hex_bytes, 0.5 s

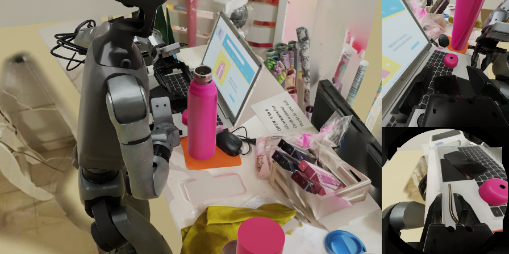R -88 892 1073, -19 48 86, 98 2 20, 22. L -32 823 1163, 49 44 -75, -83 -1 -55, 66. Camera 917, 0 64 77, 100 0 0

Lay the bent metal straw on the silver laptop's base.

91F7C875C87C7F87AA5E38008008008008008002CB
